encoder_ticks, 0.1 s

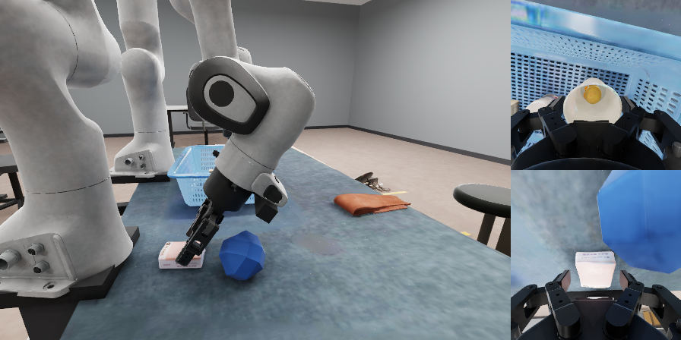R joints -14 5 11 -167 0 137 -43, 173 -258 31, -57 5 -82, -9 -100 0, 71. L joints 5 1 -42 -165 1 165 -92, 277 35 65, -1 0 -100, 15 -99 0, 82. Camera 240 -663 294, 12 95 -30, 99 -13 0
1884,2101,2171,146,2045,3611,1557,71,2101,2060,1570,175,2054,3928,1005,82

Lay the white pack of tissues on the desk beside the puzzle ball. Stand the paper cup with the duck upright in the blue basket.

1885,2046,2174,177,2061,3520,1544,72,2054,1942,1563,174,1853,3832,1145,82
